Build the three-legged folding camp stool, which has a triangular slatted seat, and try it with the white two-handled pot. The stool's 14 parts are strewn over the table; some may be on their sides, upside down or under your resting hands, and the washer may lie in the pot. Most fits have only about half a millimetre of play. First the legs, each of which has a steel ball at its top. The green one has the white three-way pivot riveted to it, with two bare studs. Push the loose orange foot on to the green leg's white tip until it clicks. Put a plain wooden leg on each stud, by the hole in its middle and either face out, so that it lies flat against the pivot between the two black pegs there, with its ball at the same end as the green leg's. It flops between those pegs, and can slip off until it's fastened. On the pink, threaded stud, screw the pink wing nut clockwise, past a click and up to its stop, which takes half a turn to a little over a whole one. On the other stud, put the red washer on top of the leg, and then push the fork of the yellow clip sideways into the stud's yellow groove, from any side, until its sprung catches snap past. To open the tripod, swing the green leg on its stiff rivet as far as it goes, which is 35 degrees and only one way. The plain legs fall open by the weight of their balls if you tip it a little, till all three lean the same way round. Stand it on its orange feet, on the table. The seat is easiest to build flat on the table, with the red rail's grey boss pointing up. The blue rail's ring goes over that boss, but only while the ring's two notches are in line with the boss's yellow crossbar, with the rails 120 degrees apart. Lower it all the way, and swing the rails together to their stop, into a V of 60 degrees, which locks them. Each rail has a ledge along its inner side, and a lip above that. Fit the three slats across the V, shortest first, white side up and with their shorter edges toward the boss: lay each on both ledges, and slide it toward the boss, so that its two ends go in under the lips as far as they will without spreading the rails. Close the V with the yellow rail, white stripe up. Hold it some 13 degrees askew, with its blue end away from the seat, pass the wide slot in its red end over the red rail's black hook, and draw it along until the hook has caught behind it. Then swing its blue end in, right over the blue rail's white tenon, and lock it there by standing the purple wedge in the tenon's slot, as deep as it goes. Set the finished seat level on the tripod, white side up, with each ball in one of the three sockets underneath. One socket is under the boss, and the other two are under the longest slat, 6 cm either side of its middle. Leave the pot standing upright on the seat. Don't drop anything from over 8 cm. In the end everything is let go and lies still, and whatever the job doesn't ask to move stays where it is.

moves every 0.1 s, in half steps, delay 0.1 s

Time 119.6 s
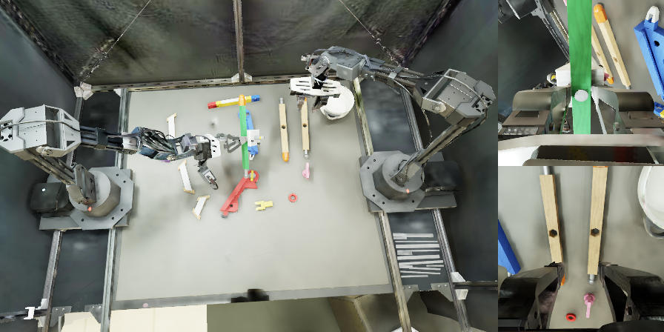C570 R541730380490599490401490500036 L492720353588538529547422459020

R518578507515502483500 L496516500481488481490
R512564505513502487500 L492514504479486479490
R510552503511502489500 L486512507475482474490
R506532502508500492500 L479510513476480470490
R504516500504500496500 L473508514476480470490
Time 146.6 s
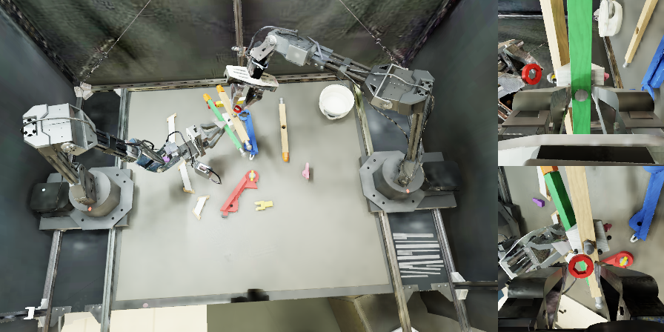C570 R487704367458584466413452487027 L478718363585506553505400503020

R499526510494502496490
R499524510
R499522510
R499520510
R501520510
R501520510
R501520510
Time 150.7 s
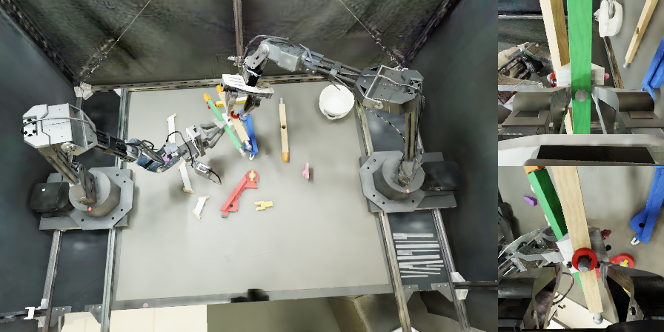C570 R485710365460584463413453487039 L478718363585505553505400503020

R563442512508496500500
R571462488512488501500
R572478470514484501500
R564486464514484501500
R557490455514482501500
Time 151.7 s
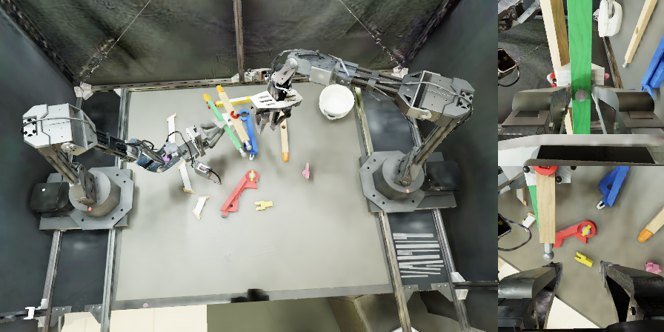C570 R508707349473590467419460456039 L478718363585506553505400503020

R535510458514478501500
R535516452516474501500
R526510466514480501500
R522512465514478501500
R524520463516474501500
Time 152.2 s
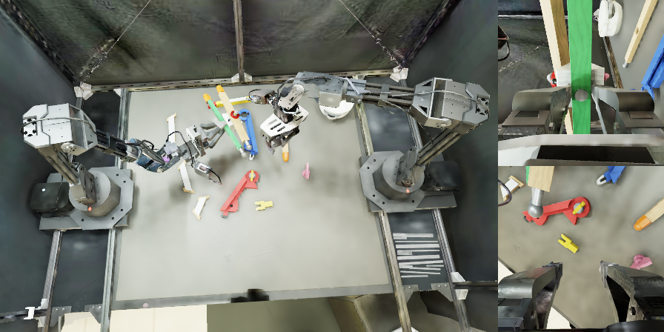C570 R515711338481594471430466437039 L478718363585506553505400503020

R523528453516468501500
R521530449518466501500
R517542455516466497500
R514550459516464495500
R507538476510478497500
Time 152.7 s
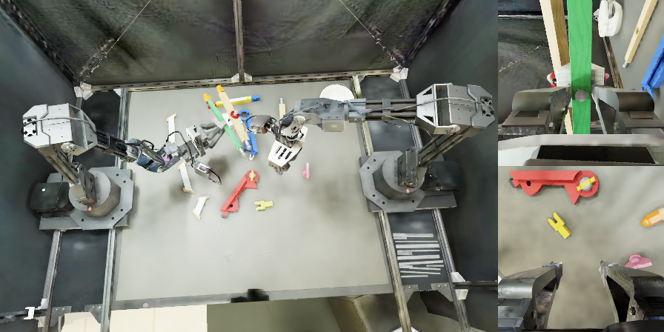C570 R519719326489597478450476417039 L478718363585506553505400503020

R503538478510478497500
R501540476512472499500
R498548470514466499500
R496550470516466499500
R480542473516466501500
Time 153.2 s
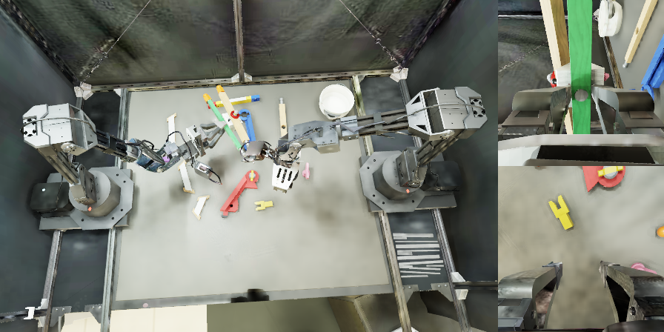C570 R520728318495599485472485405039 L478718363585506553505400503020

R467536476516464505500
R457536479514464505500
R457536483512468505500
R466526492508480502500
R472522500508486502500
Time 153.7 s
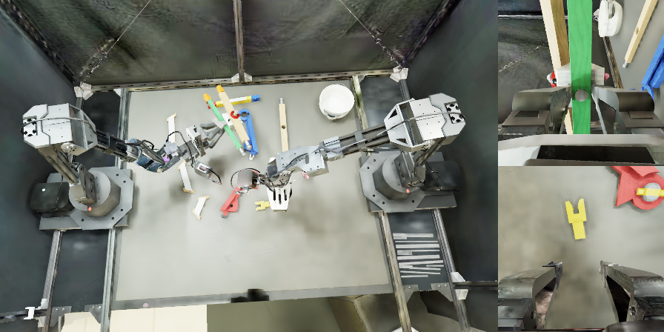C570 R516738311498600494501494400039 L478718363585506553505400503020

R476520505506486500500
R480522503506486500500
R482516505504490500500
R482512505504494500500
R484508507504496502500
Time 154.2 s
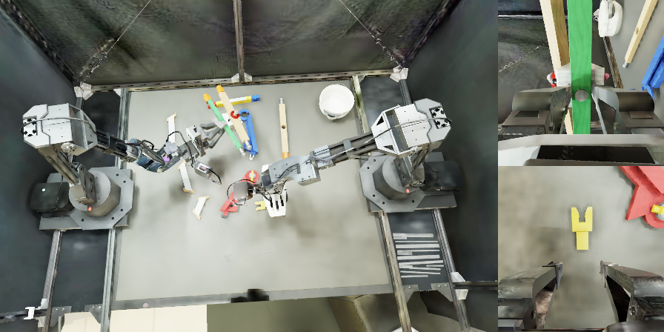C570 R514743310501600498513498401039 L478718363585506553505400503020

R482504505502496502500
R480502505502496502500
R478502507502496502500
R480502507502496504500
R484498507
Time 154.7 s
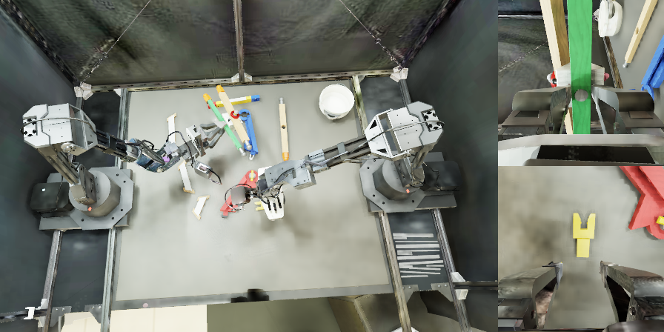C570 R512746309502600500519500402039 L478718363585506553505400503020

R486494507
R487494509
R485494509
R490494507
R494496508
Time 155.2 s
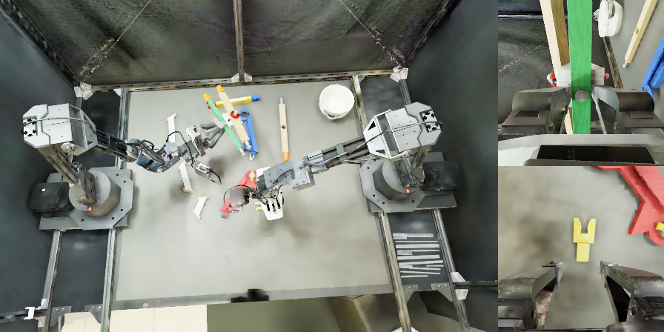C570 R511746309500600500520500402039 L478718363585506553505400503020

R496496506
R498498506
R500498504
hold
hold
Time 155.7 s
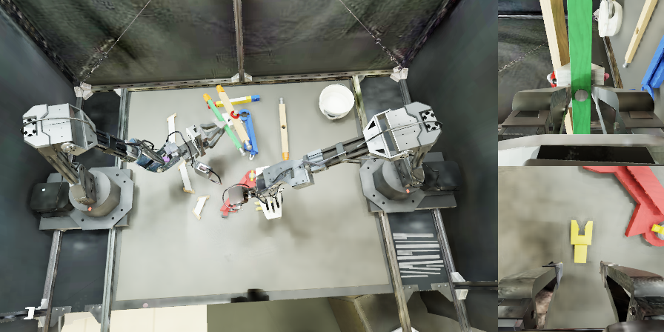C570 R510746310500600500520500402039 L478718363585506553505400503020

hold
R498510500500504500500
R498520500
R498532500500504498500
R502534502
R504532500
R506528500
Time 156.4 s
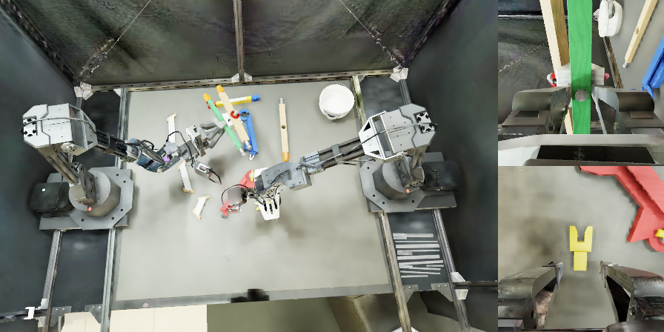C570 R509749310499600500518500402039 L478718363585506553505400503020

R510526501500502498500
R510526501
R510524501
R510524503
R512522503
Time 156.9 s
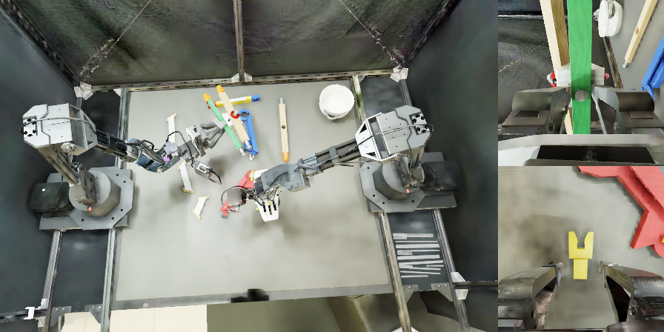C570 R508753309499600500517500401039 L478718363585506553505400503020

R512520503
R512516501
R512512501
R512510501
R512510501
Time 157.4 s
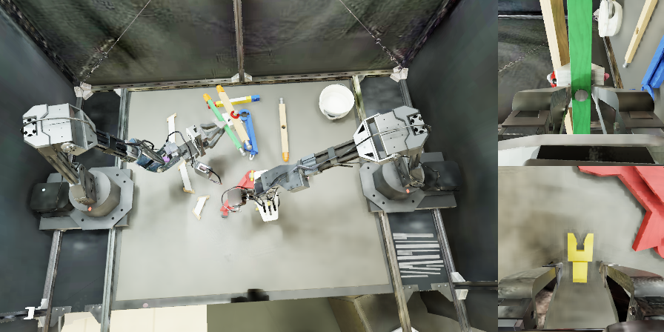C570 R509754310499600500517500401039 L478718363585506553505400503020

R508508500
R506504500
hold
hold
hold
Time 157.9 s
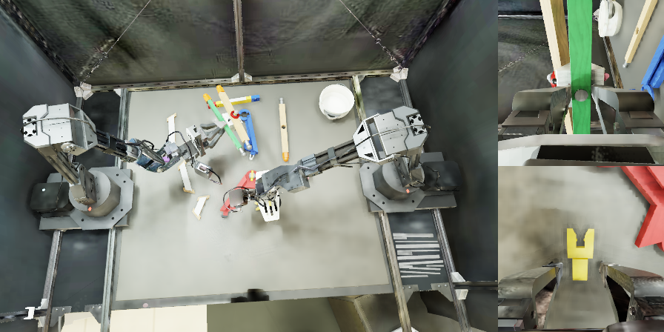C570 R510756310500600500517500401039 L478718363585506553505400503020

hold
R500500500500500500460
R500500500500500500460
R500500500500500500475
R500500500500500500485
R500500500500500500485
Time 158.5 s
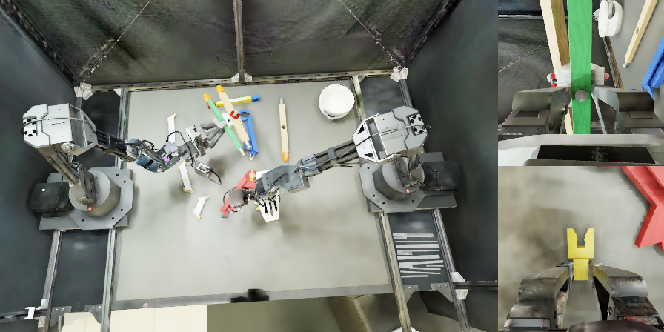C570 R510756310500600500517500401015 L478718363585506553505400503020

R500500500500500500485
R486472497500500506490
R474446496499500512490
R496428502495498510490
R521420509494498506490
R548420527488492505490
R563422546483488509490
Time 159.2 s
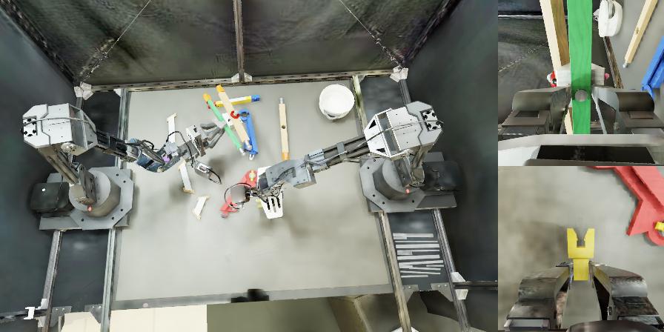C570 R512746310498600498519499402015 L478718363585506553505400503020

R554422571481486515490
R541424585481486519490
R519436583483490519490
R501446576487492519490
R492452570491492519490
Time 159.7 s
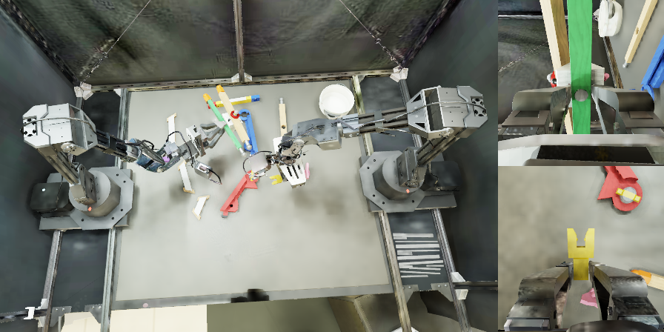C570 R521732326489598484530488405015 L478718363585506553505400503020

R493466546493494514490
R485472549495494514490
R478472561495492514490
R471470576495492518490
R477480555495496512490
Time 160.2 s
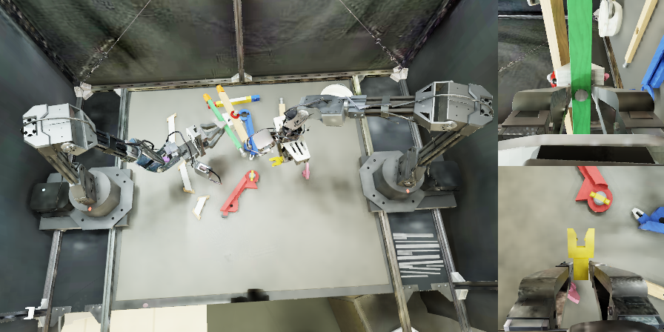C570 R520726339481596479538487409016 L478718363585506553505400503020

R475482553495496512490
R469478556497492516490
R466476574497494518490
R461476582499496518490
R455478579499494518490
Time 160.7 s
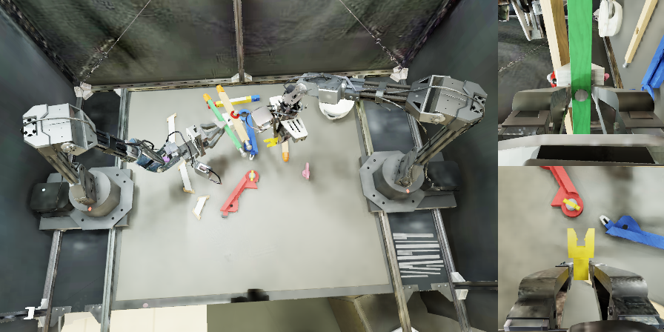C570 R516723353473593476544490411016 L478718363585506553505400503020

R454478573501494520490
R452482571501494518490
R450482567501494518490
R454484559501496516490
R461484546501496514490
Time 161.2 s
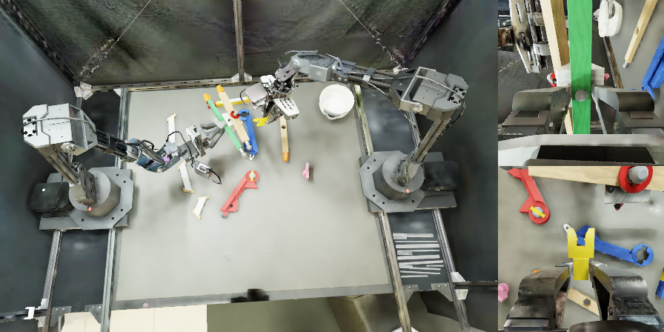C570 R507721368463589475549496413016 L478718363585506553505400503020

R462488534499496510490
R463490522500498508490
R467490516500498506490
R469488512500498506490
R473488510500498506490
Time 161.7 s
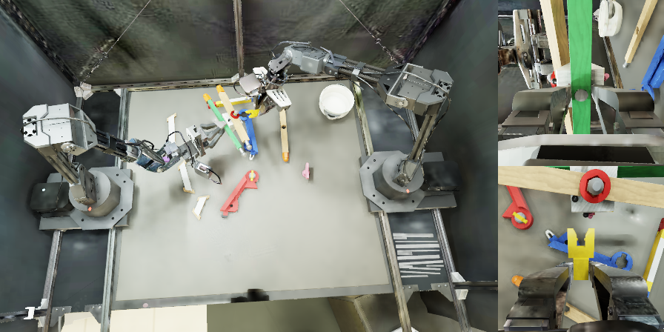C570 R501721374460588474551498414016 L478718363585506553505400503020

R474484502500498506490
R470478496500498506490
R476480499
R482484495
R486486493
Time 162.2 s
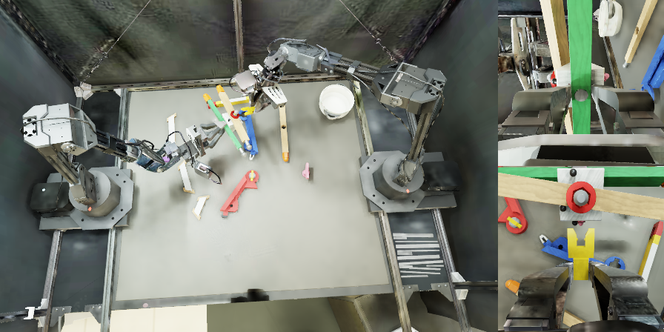C570 R498720376459587474551499414016 L478718363585506553505400503020

R486486493
R486488493
R486488493
R490492493
R494494498
R498498498
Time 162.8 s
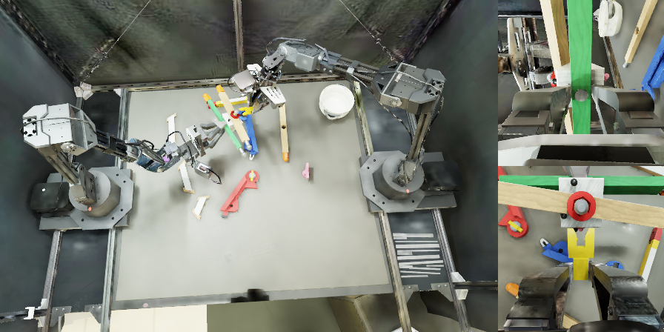C570 R497718375458587474552499414016 L478718363585506553505400503020

R500500500
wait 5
R496496498
R492494496500498500490
R485492489
R483494487498498500490
R485498489
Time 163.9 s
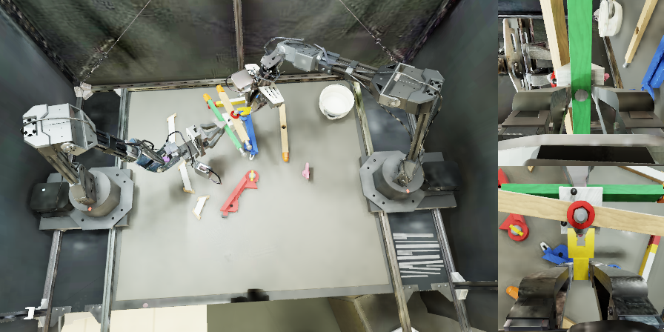C570 R495717374457586473552499415016 L478718363585506553505400503020

R488502493
R492502496
R494502498
R496502498
R496502496
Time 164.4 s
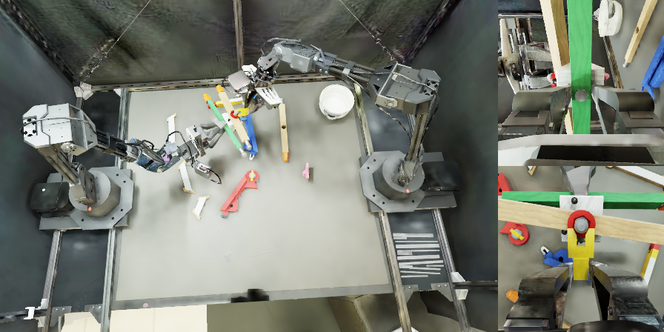C570 R493717373458586472553498415016 L478718364585506553505400503020

R498502496
R498502496
R494498494
R492496492
R489492489
R487492487
R485490487
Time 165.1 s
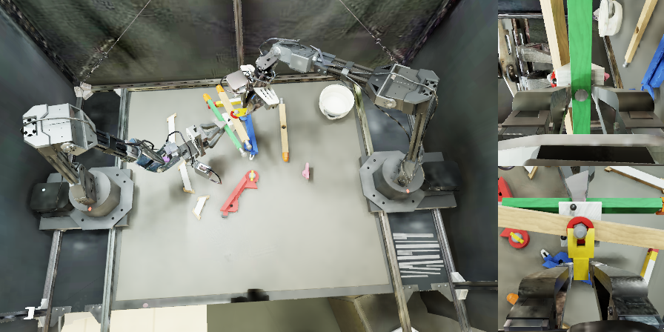C570 R492716372457586472552498415016 L478718364584506553505400503020

R485488487
R485490489
R487490489
R490494491
R492494492
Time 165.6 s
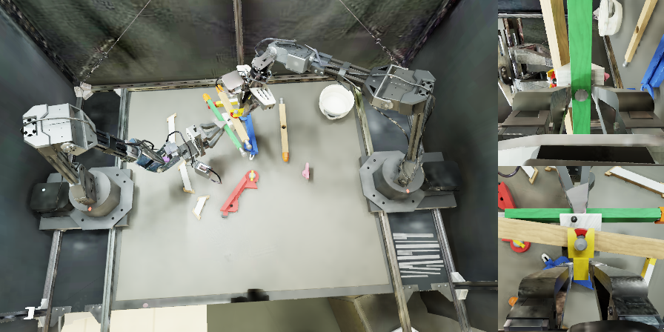C570 R490715371458587472552498415016 L478718364584506553505400503020

R492494492
R492494492
R492494492
R492494492
R492494492
R492494492
R492494492500498504515
R492494492500498504515
R492494492500498502512
hold
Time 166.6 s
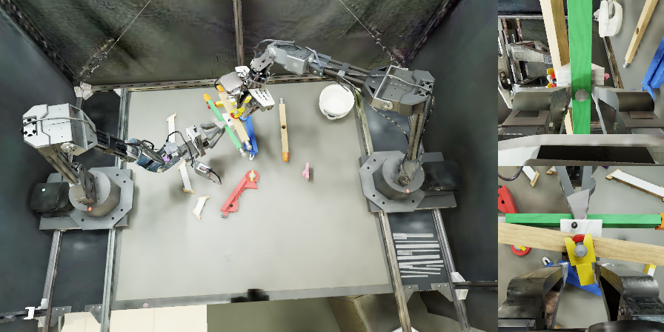C570 R488714370458586472552498415028 L478718363585506553505400503020

L498502504
L498502504
R504502502 L498502504
R506486504502500502500 L498500504
R510468505504500504500 L498500504
R519450511504500504500 L500500502481498487490
R529432520504500504500 L498502502459496476490
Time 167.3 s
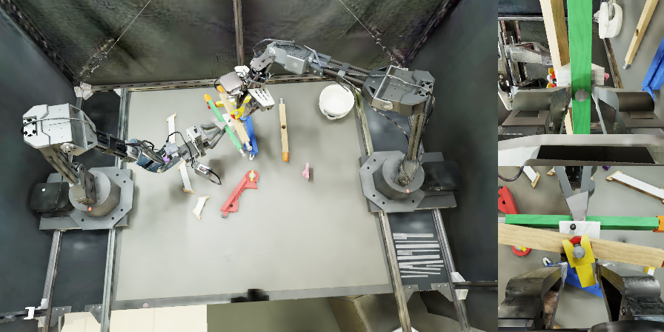C570 R489713370458586472553498415029 L478718363585506552503400505020

R542436527508496502510 L500500502431496456490
R554446531514494501510 L500500500411496443490
R564472532520486497506 L502496498404496436490
R571496526524478493500 L502494498404496436490
R575524523527474490500 L502494500404496436490
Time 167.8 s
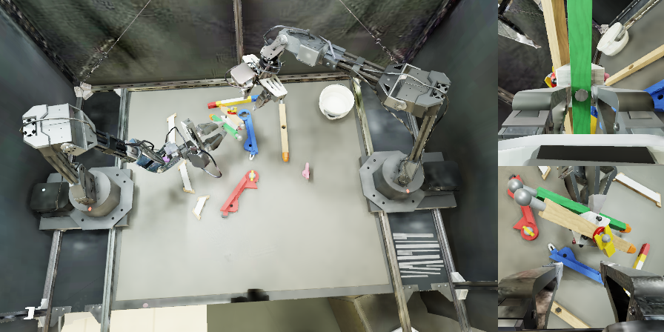C570 R497704372460588475561505421039 L478719363584506553467428561020

R573532522527472488500 L500494500404496436490
R569540520525472487500 L500494502404496436490
R567546520525470487500 L500492502404496436490
R561550520523470487500 L500494500404496438490
R559554520523470487500 L500494498404496436490
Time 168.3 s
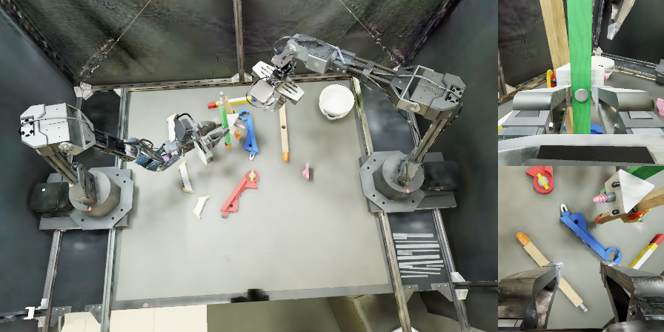C570 R509711374473595483580512442039 L478719363584506554446518582020

R555558517521468487500 L500496500404496436490
R551560515521468487500 L500498500404498438490
R547570513517468485500 L498498502411498441490
R542576509513468483500 L498500500415498445490
R532564504509476485500 L498504498440498462490
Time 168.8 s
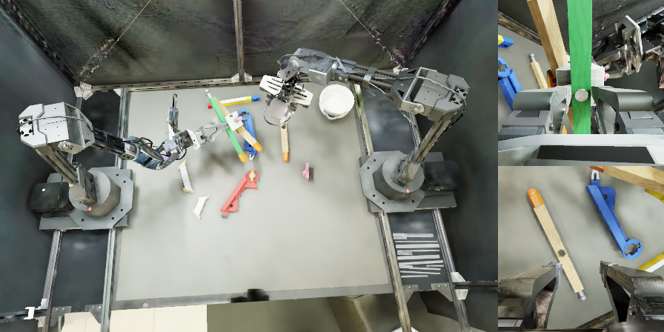C570 R518724376484598491593512467039 L478717364584505553474591533020

R530568504509476485500 L498508498454500473490
R530566504509474485500 L498508498459500478490
R528556504507478488500 L498510498469500484490
R526550504507480488500 L498510498486500493490
R522548503505482488500 L498510498
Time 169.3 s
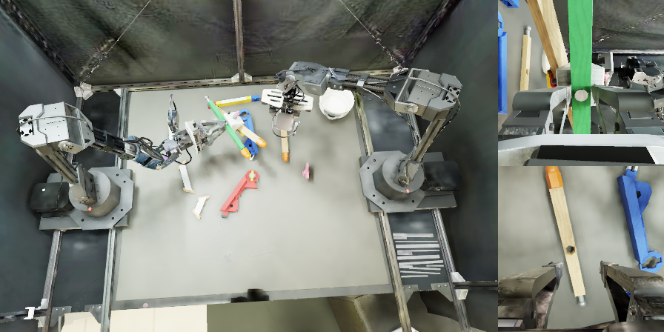C570 R522734377492600495599507486039 L478716364584505553496600497020

R520546501505484488500 L498510496
R520540501503488490500 L498510496
R520534501502490492500 L498510496
R520530501502492492500 L498510496
R518528501502492492500 L498508496
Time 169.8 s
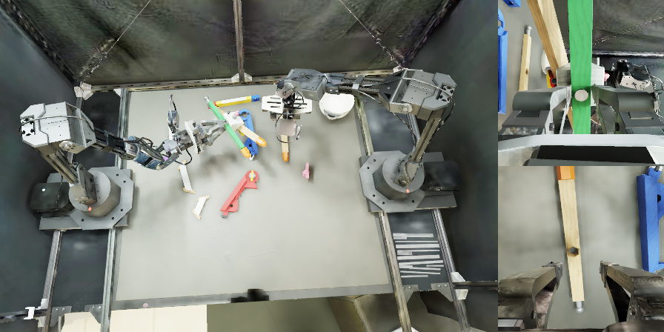C570 R523740377495600498600504496039 L478717364584504554497600496020

R518528499500492492500 L498506496
R518528501500492492500
R518528501502492492500
R518524501500494492500
R518520499500496492500
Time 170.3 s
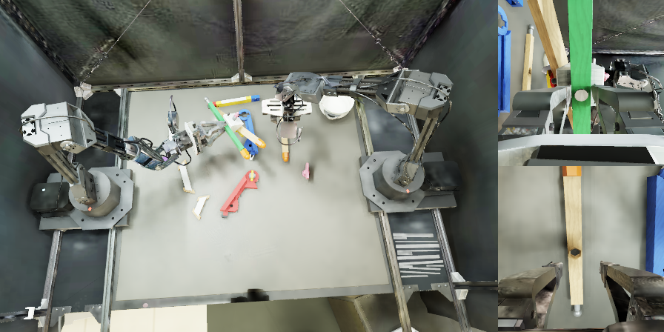C570 R523743377497600499600503501039 L478718364585505553496600497020

R518514501500498494500
R516512501
R516512501
R516512501
R514510501
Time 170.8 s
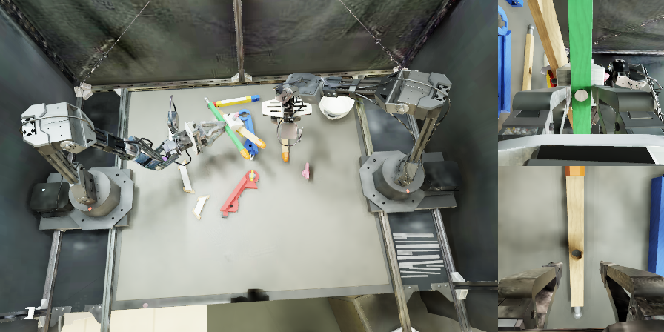C570 R524744377498600500600502503039 L478718364585505553496600497020

R508508500
R506506502
R504502502
hold
hold
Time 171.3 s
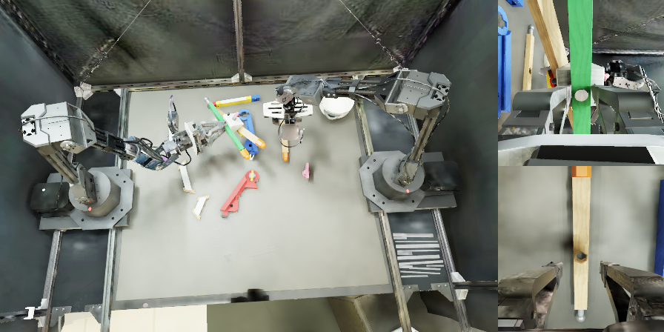C570 R525745377500600500600500503039 L478718363585505553496600497020

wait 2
R500512502
R500522502
R500530502
R500530502
R502528502
R500522504
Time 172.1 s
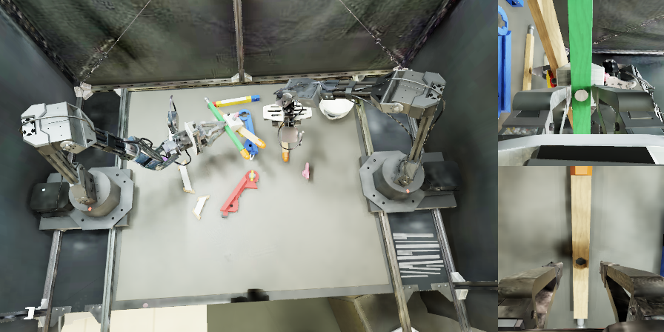C570 R525750377500600500600500503039 L478718363585505553496600497020

R500518502
R502514502
R502514502
R502514502
R500514502
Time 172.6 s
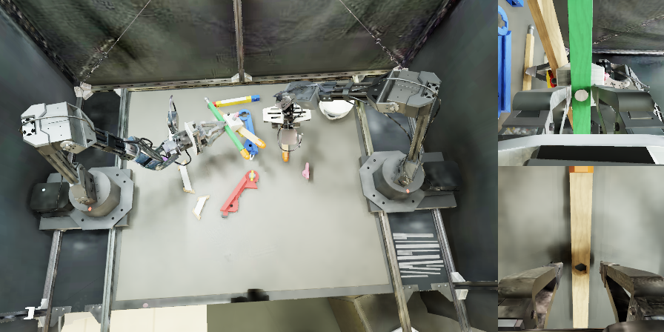C570 R525753377500600500600500503039 L478718363585505553496600497020

R500510502
R500506502
hold
hold
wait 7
R500500500500502500460
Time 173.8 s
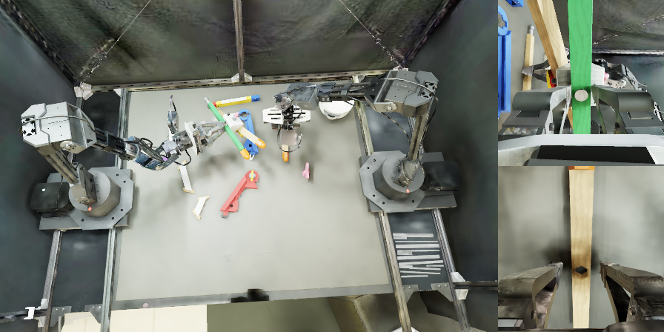C570 R525755377500600500600500503039 L478718363585505553496600497020

R500500498500500500460
R500500498500500500475
R500498500500500500481
R500498498500500500481
R502500500500500500481
R490472507502502504490
R477444513505500510490
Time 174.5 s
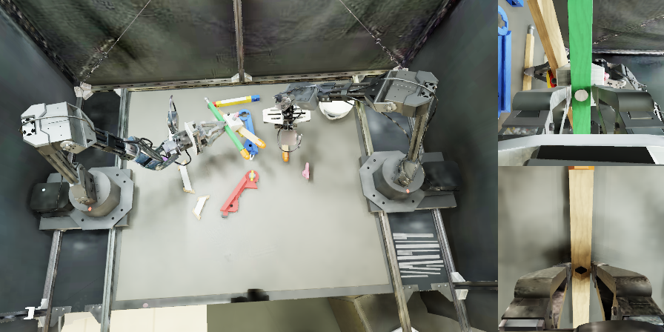C570 R525755377500600499600500503020 L478718363585505553496600497020

R477414511503500512490
R481394509501500514490
R480378503495498520490
R476368501491496523490
R464364496488494529490
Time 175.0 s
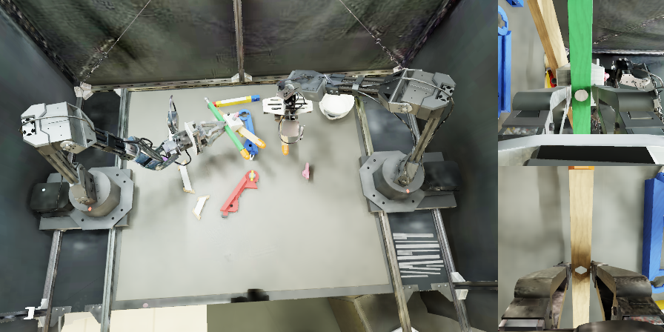C570 R523739377493600497600507504020 L478718363585505553496600497020

R456362493486494531490
R443366489486492535490
R437370486486488537490
R425390483486486537490
R419408483484486535490
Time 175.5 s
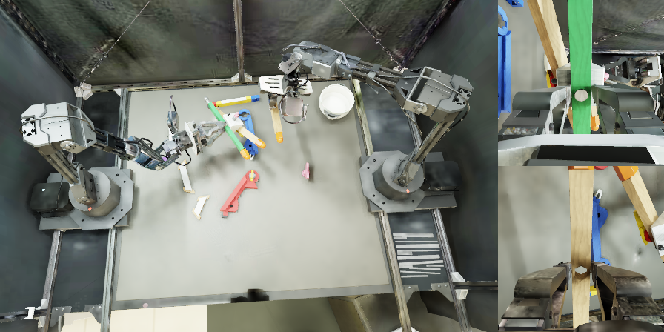C570 R513714375473595484595528509020 L478718363585505553496600497020

R419428485486486533490
R427446488488488531490
R437456488492490528490
R458468493495494518490
R464486492497496512490
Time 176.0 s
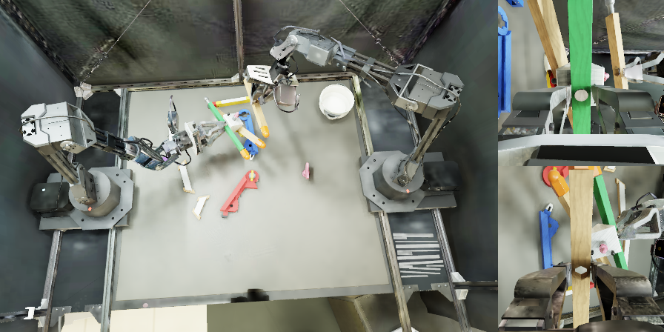C570 R499703371457586472586548514020 L478718363585505553496600497020

R467496490495496510490
R467500488495496510490
R469498484497494510490
R473498486497496510490
R477494487498496508490
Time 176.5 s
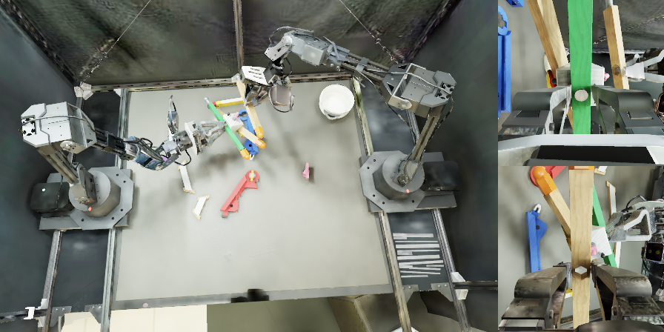C570 R494704371453583469584553515020 L478718363585505553496600497020

R481496487500498506490
R483498487
R481500485
R483502485
R485502487
